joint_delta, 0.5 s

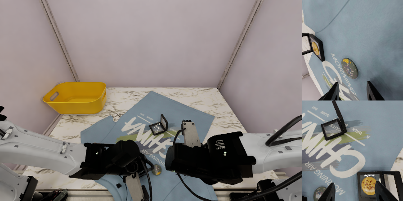R joints 82 86 57 -47 43 75, 155 -129 118, 70 8 -71, 4 -100 -7, 56. L joints -75 96 42 9 1 90, 107 7 35, 18 -67 -72, -19 70 -69, 40. Camera -86 -1 561, 77 -1 -64, 0 -100 1

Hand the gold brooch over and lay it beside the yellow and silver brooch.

R532638616283526797501 L594326493361583578500
